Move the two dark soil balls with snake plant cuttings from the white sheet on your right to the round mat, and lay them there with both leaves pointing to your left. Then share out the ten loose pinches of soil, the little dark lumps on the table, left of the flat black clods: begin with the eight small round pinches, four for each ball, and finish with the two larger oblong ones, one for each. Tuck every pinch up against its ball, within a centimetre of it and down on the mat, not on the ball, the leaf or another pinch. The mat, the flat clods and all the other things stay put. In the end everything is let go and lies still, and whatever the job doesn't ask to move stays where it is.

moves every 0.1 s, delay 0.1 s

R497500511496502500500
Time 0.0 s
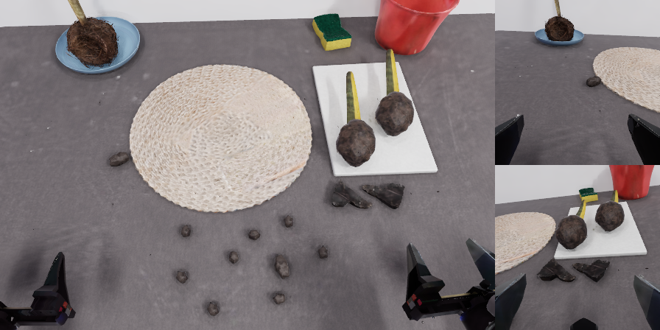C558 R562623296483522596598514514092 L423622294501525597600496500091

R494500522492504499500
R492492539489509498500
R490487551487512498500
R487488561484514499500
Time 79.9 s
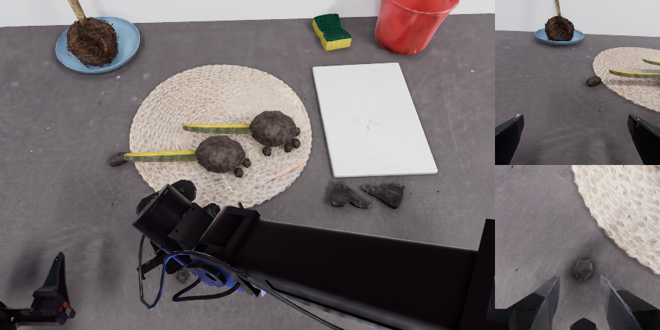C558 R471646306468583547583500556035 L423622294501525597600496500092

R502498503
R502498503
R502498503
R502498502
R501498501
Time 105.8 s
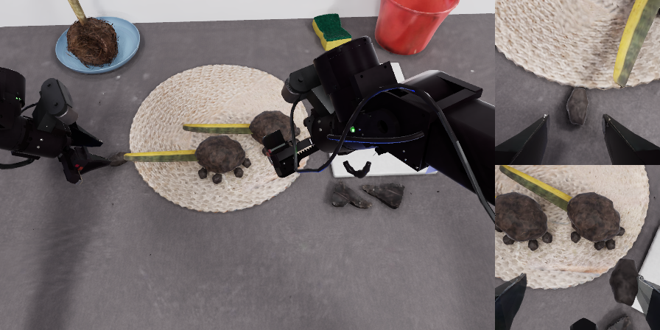C558 R518619334471582550586500551091 L433642347551580531550501414047

hold
hold
hold
hold
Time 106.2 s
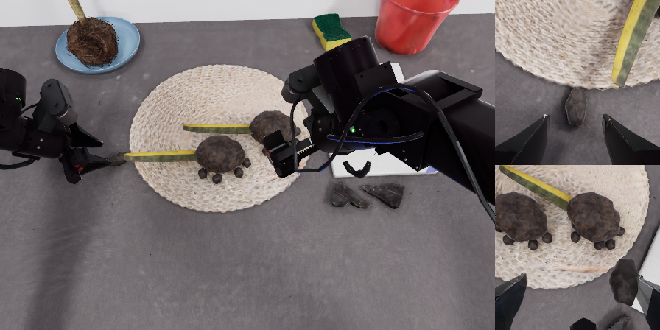C558 R518619334471582550586500551091 L434642347552580531550501413047

R498507502500502500483
R497514505500505500483
R495521509500508500468
R495525511500509500477
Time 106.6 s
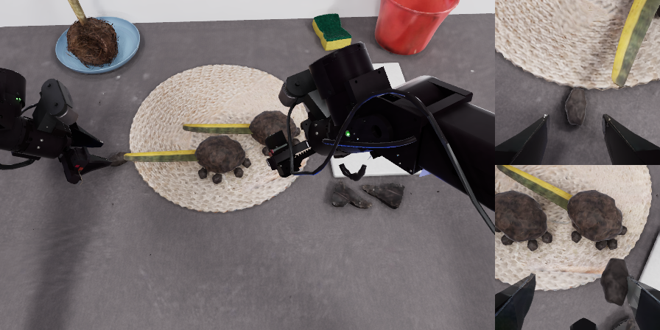C558 R517622335472582550587500549070 L434642347552580531550501413047

R495525512501509500466
R496524513501510500476
R496523513501510500476
R496524513501510500487
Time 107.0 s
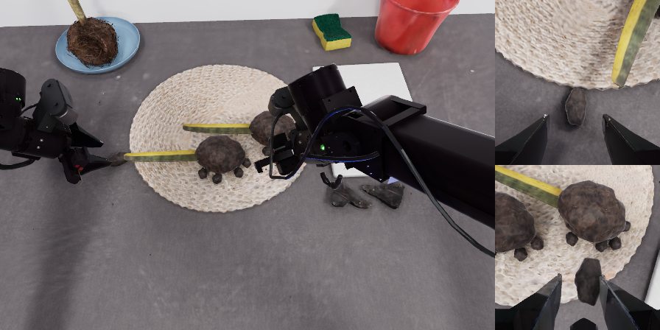C558 R515633339479583552592500538025 L434642347552580531550501413047

R496524514501510500493
R497523514501510500500
R498513510501507500500
R498509510502505500500
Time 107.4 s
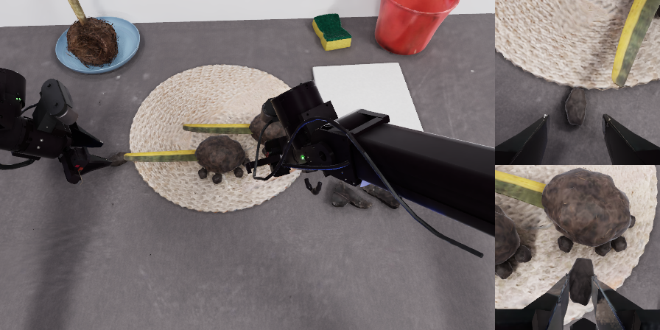C558 R514641342484583553595499530019 L434642347552580531550501413047

R498510511502505500500
R499513511501505500500
R499510508501504500500
R499506508502503500500
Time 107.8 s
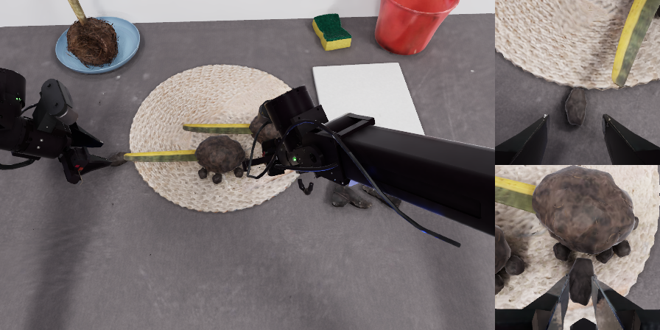C558 R513645345486583554597500526019 L434642347552580531550501413047

R500506507
R500507507
R500507507
R501507507
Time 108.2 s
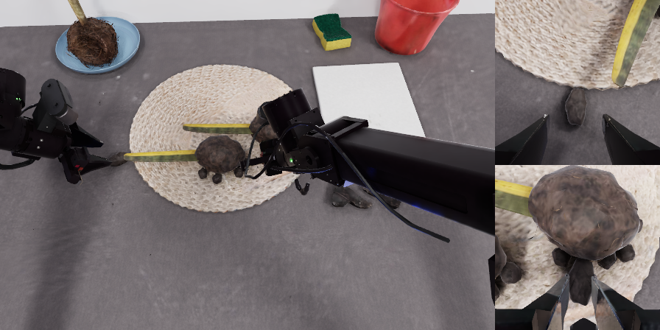C558 R512648347486582555597500525019 L434642347552580531550501413047

R501506507
R500503505
R500501504
R500500503
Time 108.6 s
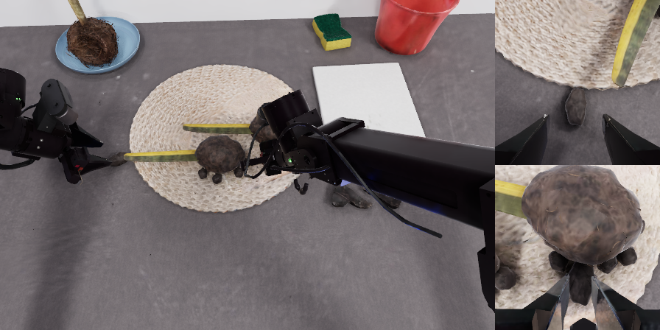C558 R512649348487582555597500524019 L434642347552580531550501413047

R500501503
R500501503
R500501503
R501501502
hold
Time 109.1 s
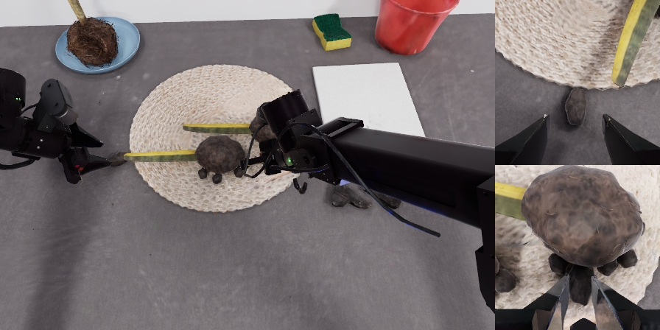C558 R512650348487582556597499524019 L434642347552580531550501413047

hold
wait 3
R500502500500500500507
R499504500500500500507
R500503500500500500505
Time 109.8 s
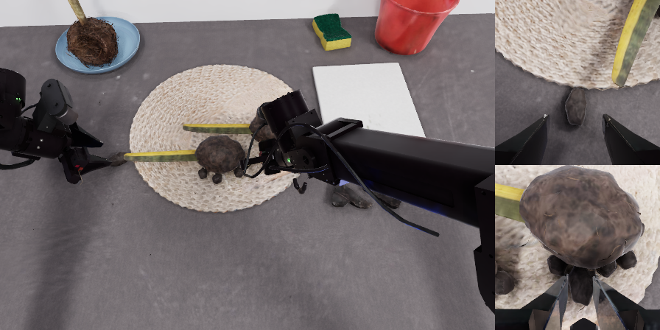C558 R512650349487582556597499524023 L434642347552580531550501413047

R500502499
hold
R500501498
R500502499
R500501499
R500501499
R500501498
hold
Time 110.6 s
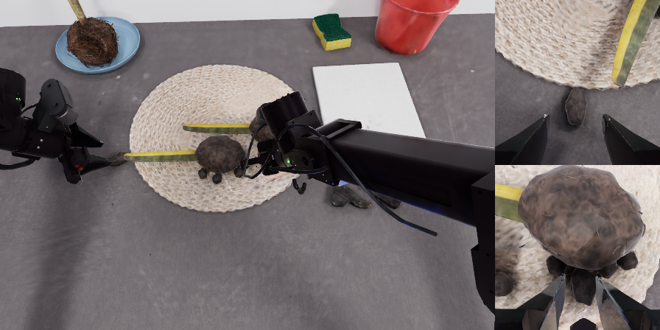C558 R512651349487582556597499523025 L434642347552580531550501413047

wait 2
R500502499
R500504499
R499503499
R499503499
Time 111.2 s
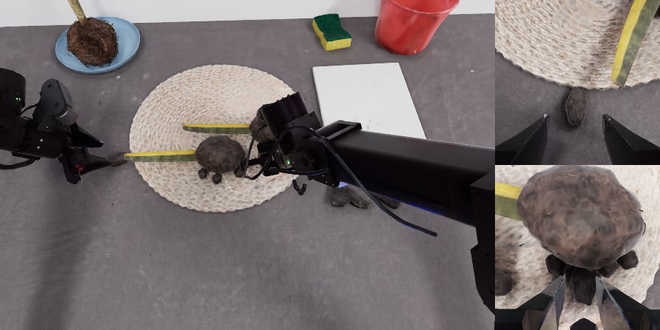C558 R512651349487581557597499523025 L434642347552580531550501413047

R500502499
R500503499
R499503499
R500503499
R500502499
R500502499
R499502499
hold
R500501499502497501500
R500501499506493501500
R500500499508491502500
R500500499508490502500
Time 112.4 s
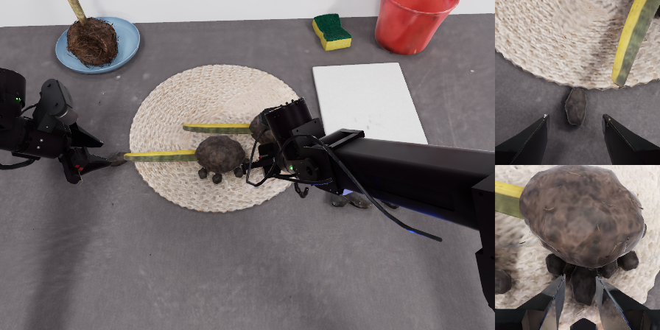C558 R512651349483577561596499528026 L434642347552580531550501413047

R499499499507490503500
R499498499508490503500
R499498499505493501500
R499498500502496500500
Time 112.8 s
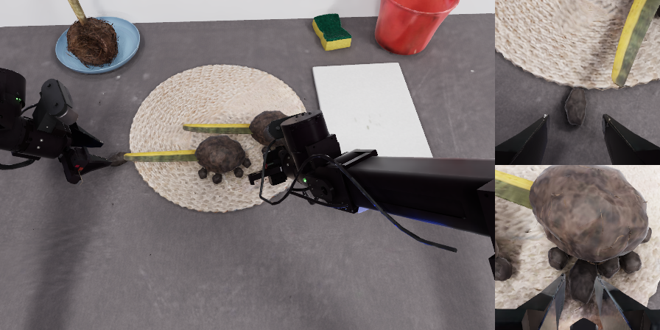C558 R512652349474571565593500538026 L434642347552580531550501413047

R499498500
R499498500
R500498500
R499498500
hold
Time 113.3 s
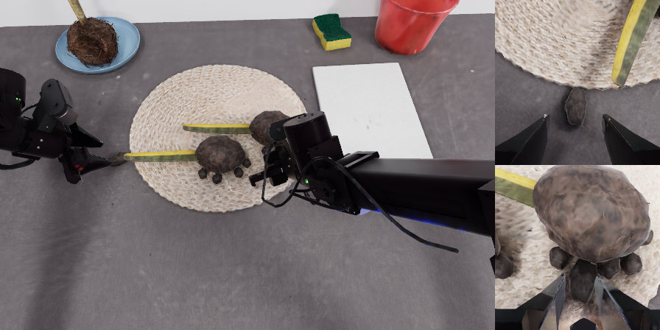C558 R512652349473571565592499539026 L434642347552580531550501413047

hold
hold
R500498499500500500506
R501497499500500500506
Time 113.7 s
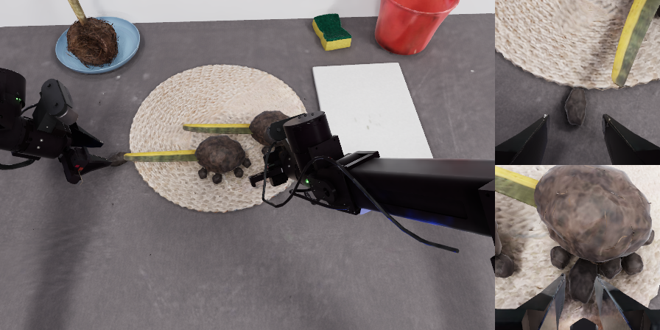C558 R512652348473571564592499539028 L434642347552580531550501413047

R501497499
R501497500
R502494498
R503491496
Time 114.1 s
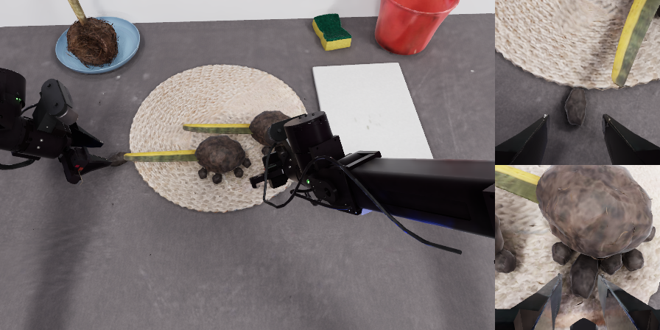C558 R513652347473572564592500540031 L434642347552580531550501413047

R504485492
R505482489
R503487493
R502495499
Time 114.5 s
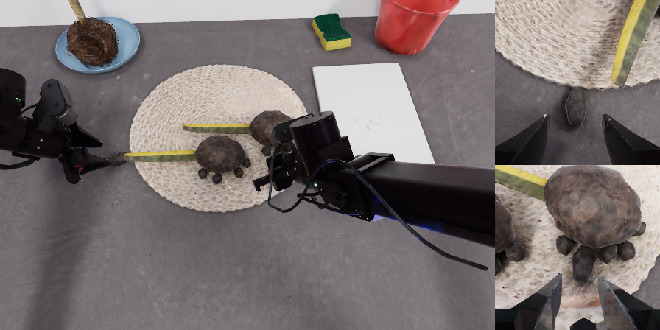C558 R514646343472572564591500540031 L434642347552580531550501413047

hold
R501499501
R501498502
R501498502
R501498502
R501498502
R501498501
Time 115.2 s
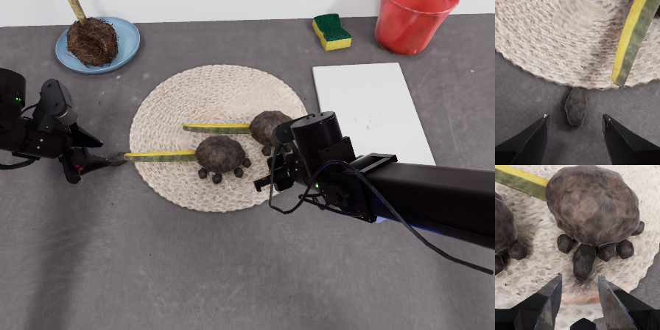C558 R514646343472572564592499540031 L434642347552580531550501413047

hold
hold
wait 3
R502491496499499500505 L502504501
R503483491497498499505 L504508502500502500500
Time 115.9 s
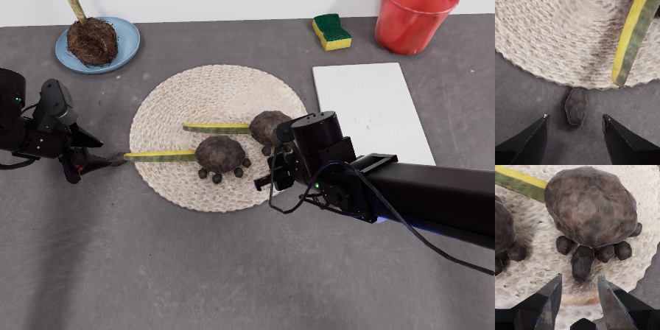C558 R514645343473571564592499540033 L434642347552580531550501413047

R504473488494496498531 L506510503500503500500
R504468487492494497529 L507510504500504500500
R503473487493494497516 L506506505501504500500
R503474486493494496530 L506505504
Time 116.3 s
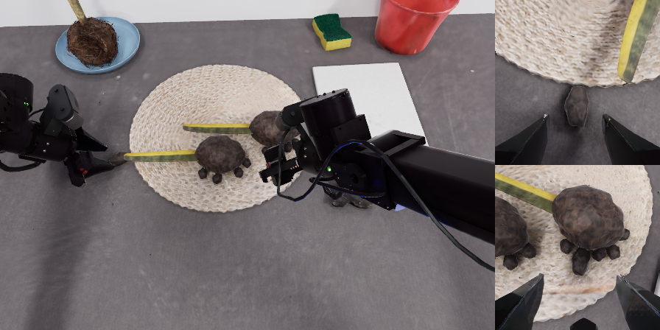C558 R516632340472575560590499544063 L434647348553580528548499412047

R503472486491493496528 L507506503
R502473489493494497516 L506505504
R502478489494496498500 L505505503
R502482489495497498500 L504505502
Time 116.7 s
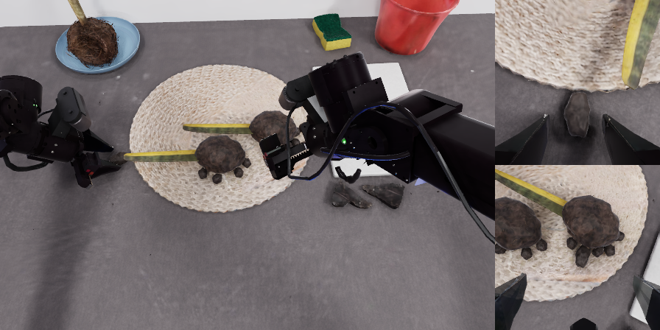C558 R517623337472580553587499548091 L436649348553580528546500411047

R501488492497497499500 L503503501
R500495496 L502501501
R499500497 L502500501500500500467
L502500501500500500467
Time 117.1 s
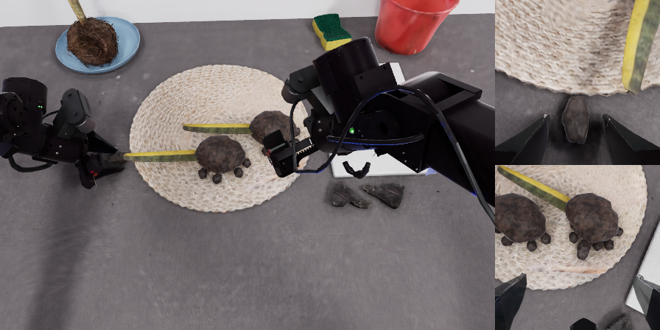C558 R518619334472582550587499550091 L437650349553580527545500411033

L501500501500500500480
L501499501500500500494
L501499501500500500494
L501500500500500500494
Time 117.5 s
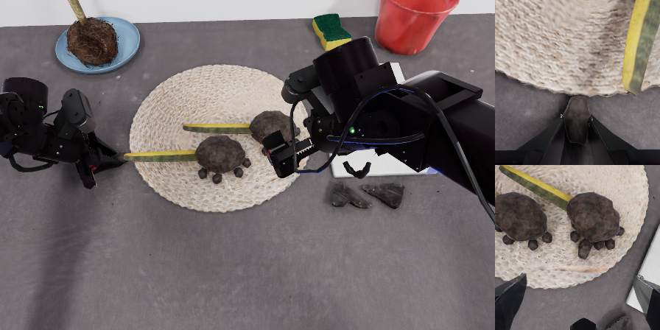C558 R518619334471582550586499551091 L437650349553580528545500411020

L498495499500500500504
L495490497
L493486496
L492483498
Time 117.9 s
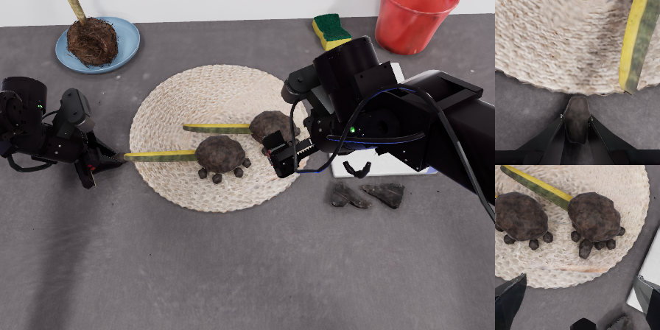C558 R518619334471582550586500551091 L436648348553580527546499411020

L494485498
L496488498
L496490498
L496489498
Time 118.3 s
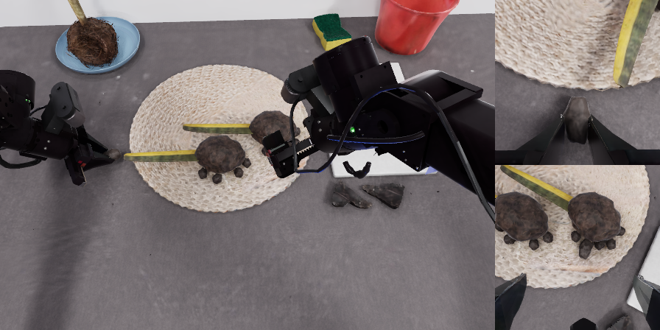C558 R518619334471582549586500551091 L435645347553580527546499411020

L496489498
L497489498
L498492499
L499495500
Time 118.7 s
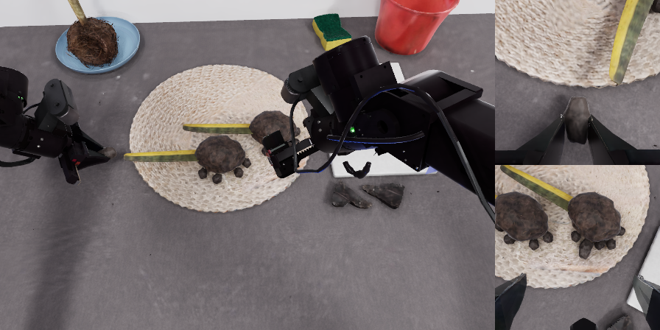C558 R518619334471582549586500551091 L434642346553580527546499411020

L499496500
L499496500
L500496500
L500496500
L500497500
hold
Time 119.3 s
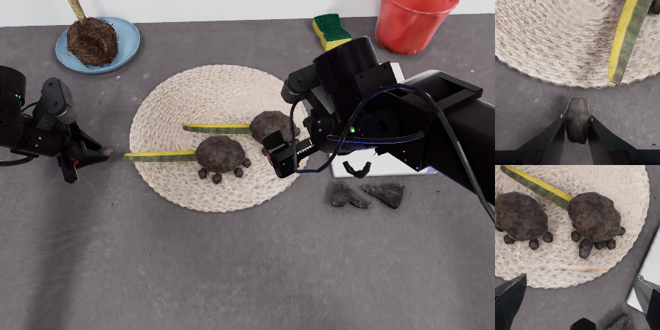C558 R518619334471582549586500551091 L434642347554580527546500411020

hold
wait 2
L500495491
L501491482
L509488476500493500500
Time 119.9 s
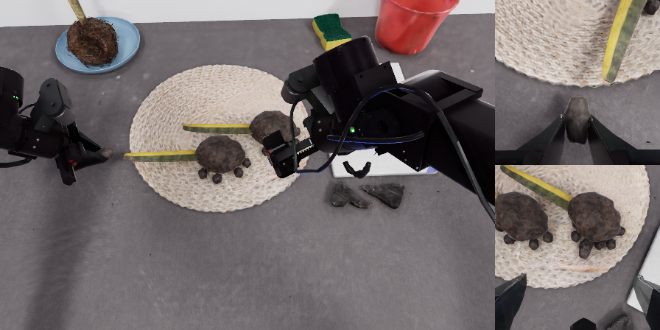C558 R518619334471582549586500551091 L434640343554580527546500411020

L517489473500485500500
L512493485501487501500
L519496496501486501500
L526501497500483501500
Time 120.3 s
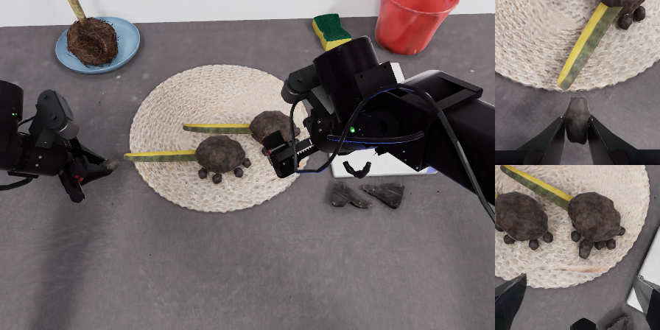C558 R518619334471582549586500551091 L440636335549580535558500419020

L522500498500486501500
L524499502501485500500
L525501502501481501500
L523500502501485501500
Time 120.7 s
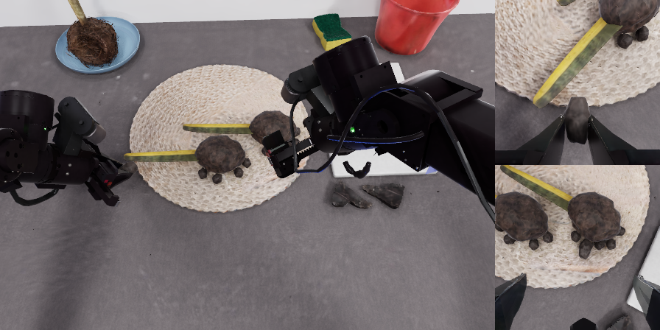C558 R518619334471582549586500551091 L451637334541581542571500430020

L524499503501484500500
L526500503501480501500
L522499502501484501500
L523500503502484500500
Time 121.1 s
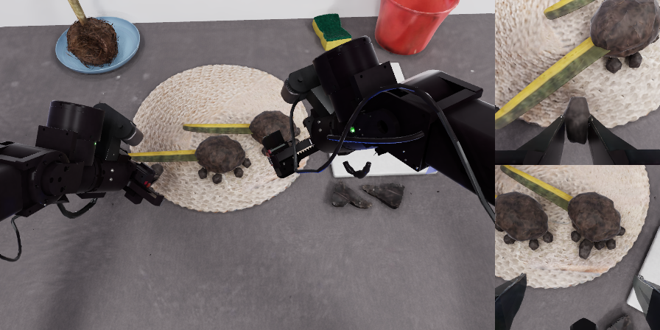C558 R518619334471582549586500551091 L461637333534581547581500441020

L524503505502481501500
L521504505502484501500
L516509508502486500500
L509510513502485500500
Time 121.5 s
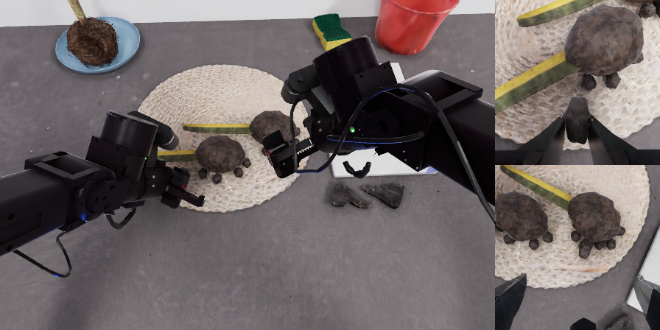C558 R518619334471582549586500551091 L470640334525582552590501456020

L510511512502487500500
L510508510503489500500
L506504509503492500500
L502504509503495501500
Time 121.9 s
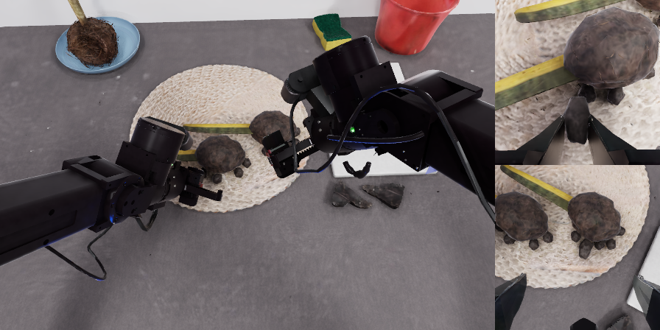C558 R518619334471582549586500551091 L474644336519582554594501466020

L501504510503496501500
L501505509502497501500
L501505508502498500500
L501505508502498501500
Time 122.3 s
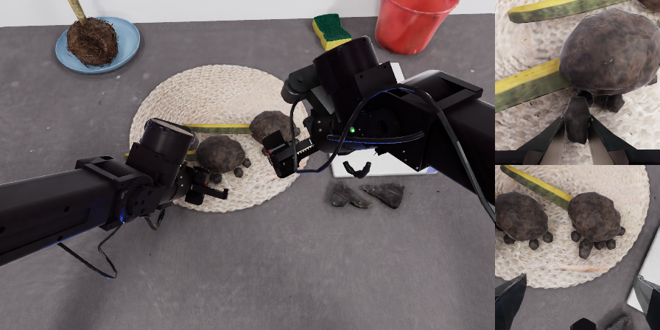C558 R518619334471582549586500551091 L475646338518582555594501467020

L502507507502498501500
L501507505
L499506503
L497506502
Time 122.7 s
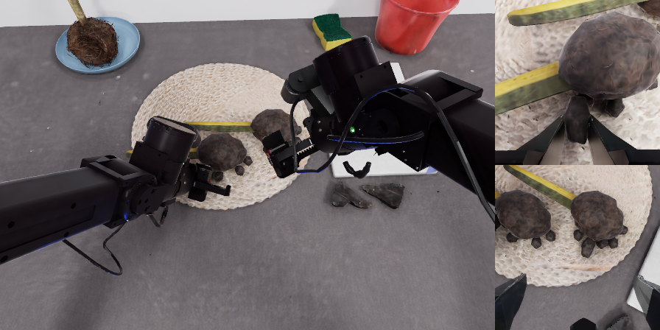C558 R518619334471582549586500551091 L476646339518580557595501468020

L497506501
L497506501
L497506501
L498506501
L498506500
L498506499
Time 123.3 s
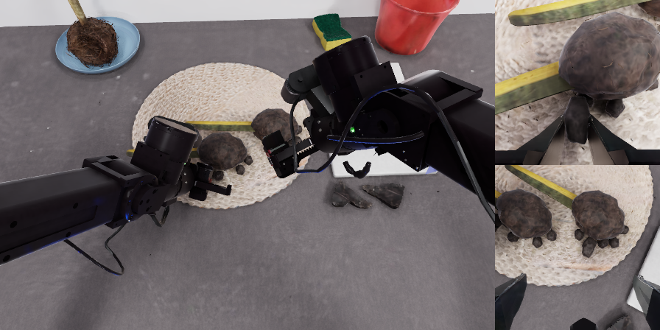C558 R518619334471582549586500551091 L476646340518580557595502468020

L497506499
L497505499
R510500499500496500500 L496497495499498501500
R520499498500493500500 L495490491499496501500
R531498496500488500500 L497485489500491501500
R535497494500485500500 L501480492502486501500
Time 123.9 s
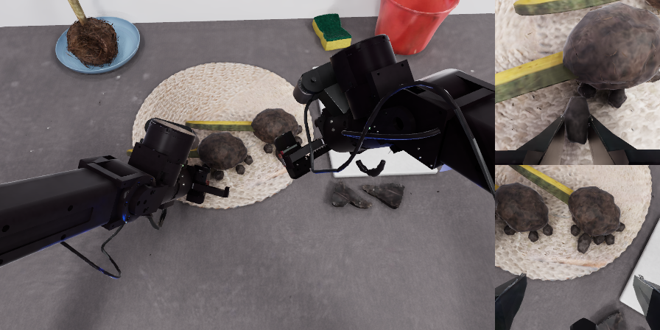C558 R525618334468582547582500557091 L474644337514581556596502472020

R528498493500486500500 L503483494502486501500
R528499492500485500500 L507487497502484500500
R531499491500484500500 L512491498502483500500
R528499492500486500500 L511495499501484500500
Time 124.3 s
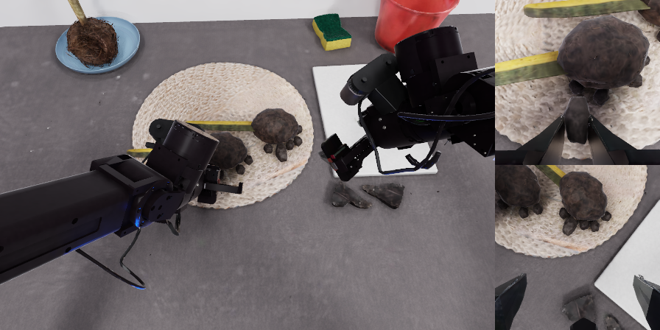C558 R538618333460582541571500570091 L479639335504581558599503489020

R523498493500487500500 L514498498501483501500
R519497494500487500500 L518499498501480501500
R512498495500492500500 L519501500502477501500
R503500495500496501500 L518503499502478501500
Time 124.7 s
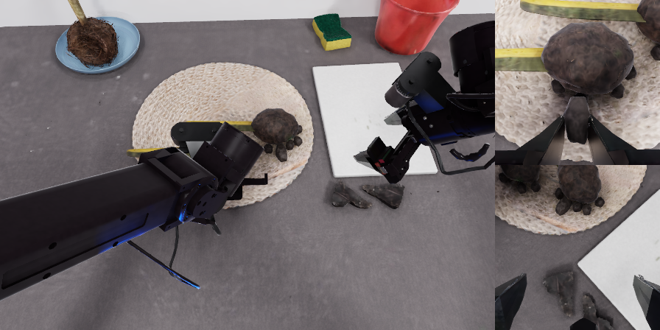C558 R548617332456582536563499578091 L487640334492581557599503510020

R497499497 L508502500502484501500
R497500498 L500505504502487502500
R498500498 L497508510502488502500
R498499498 L498510509502489502500
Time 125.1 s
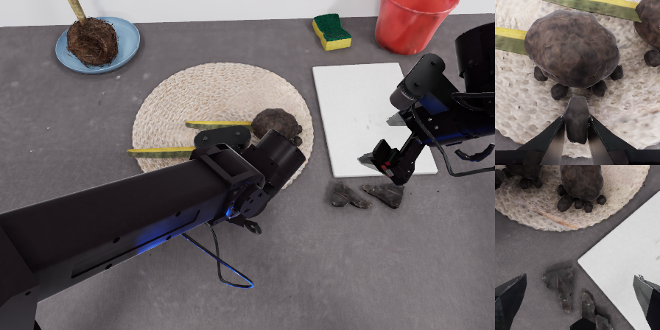C558 R547617331455582535561500579091 L491643335483582555597504525020

R498499499 L497507507502491501500
L496504507503494501500
L496503507503497502500
L496503508503498502500
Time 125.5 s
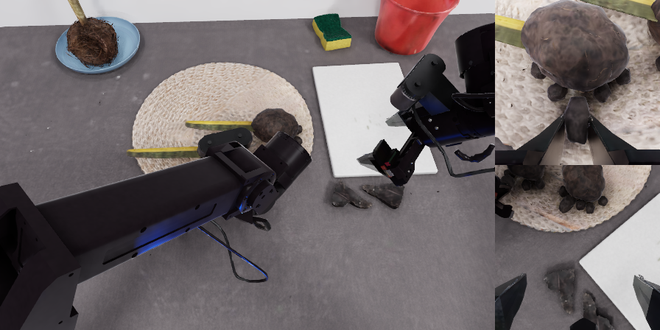C558 R547617331454582535561500579091 L491647336479582553595504531020

L496503509503498502500
L496503509503498501500
L496501507503499501500
L496499505503499502500
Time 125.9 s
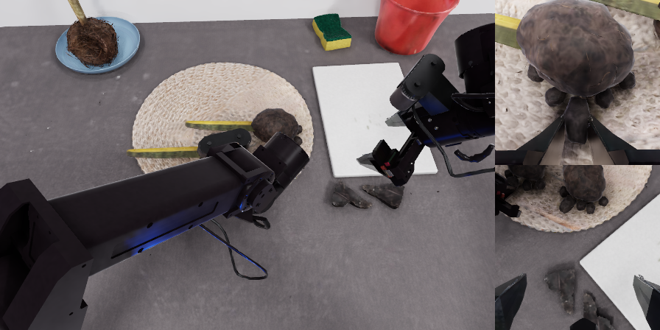C558 R547617331454582535561500579091 L490648337479582554595503532020

L496499503502499502500
L497498503502499502500
L497498503502499502500
L496498503502499502500
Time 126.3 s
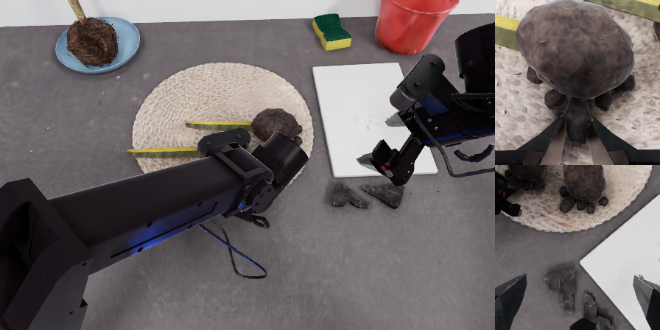C558 R547617331454582535561500579091 L490649337479581554595503532020

L497498503
L498499502
hold
hold
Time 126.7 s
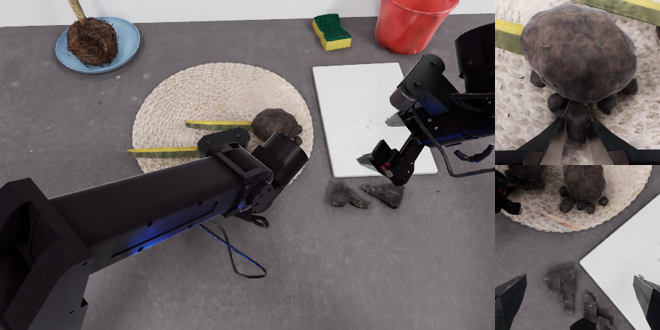C558 R547617331454582535561500579091 L490648338477580555594504533020

hold
L501500501
L503501501
L502501500500500500514
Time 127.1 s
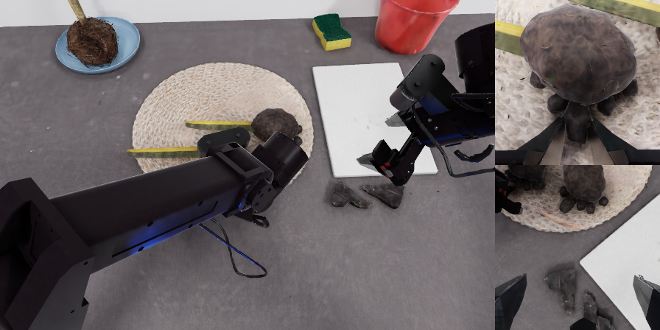C558 R547617331454582535561500579091 L490648338477580555594504533020

L501500499500500500511
L501500499500500500506
hold
hold
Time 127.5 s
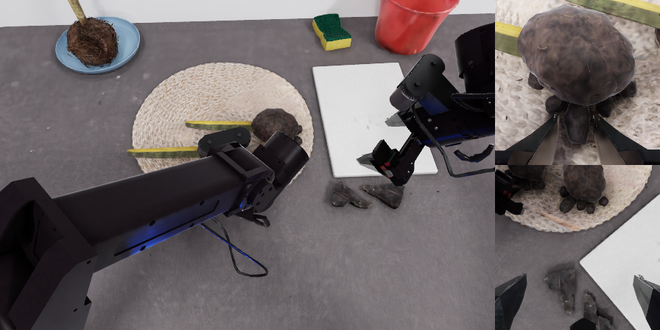C558 R547617331454582535561500579091 L490648339477580555594504533031

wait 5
L501494496
L502488492
L500474487499508500509
L500463484499515499509
L495458484498523499540
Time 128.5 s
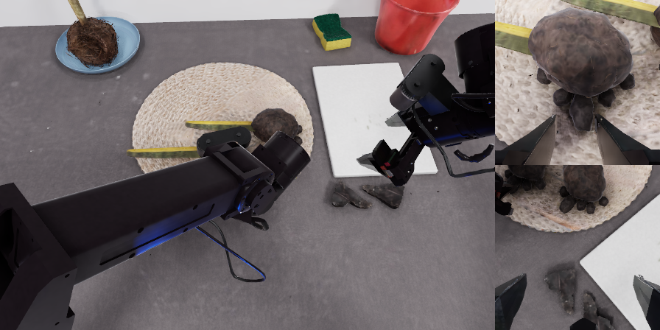C558 R547617331454582535561500579091 L490640334481581556597505525038

L490459485497528499536
L484461489497528500539
L483463492497527500522
L488473493498520500510
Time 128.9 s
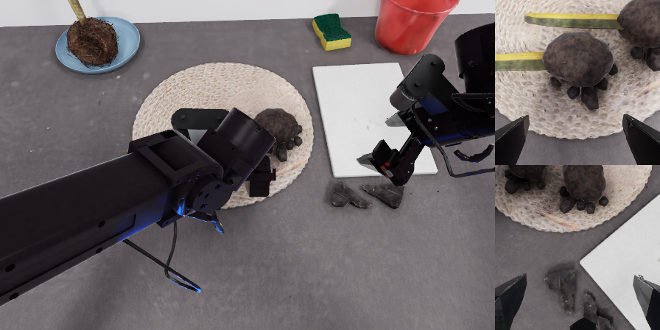C558 R547617331454582535561500579091 L485625329500583556600504493091

L491481494498512500500
L496492495499506500500
L500496497499503499500
L502498499
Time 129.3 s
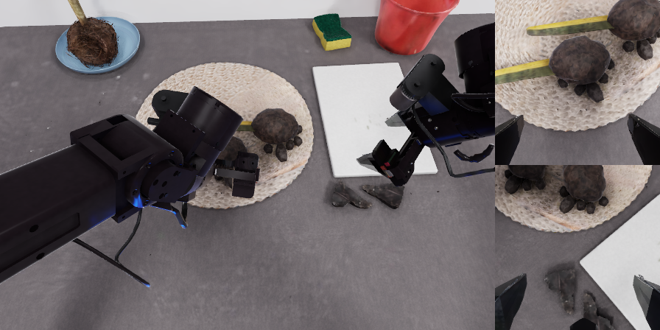C558 R547617331454582535561500579091 L483621328505584554599505484091

L502498499
L502497500
L502497500
L501498500
